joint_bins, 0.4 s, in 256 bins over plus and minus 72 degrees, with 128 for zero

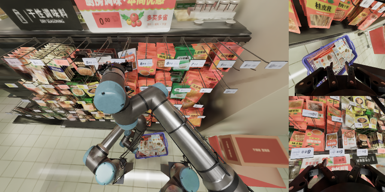R joints 129 -90 78 -148 -114 11, 484 168 1555, 92 23 -32, -23 97 4, 88. L joints 58 5 118 -227 -117 -193, 318 80 470, -6 -51 -86, -36 -80 49, 48. Camera 80 2 1854, 56 5 -83, 5 -100 -2

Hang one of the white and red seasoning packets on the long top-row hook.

128 128 128 128 128 128 255 122 144 110 125 124 101 141
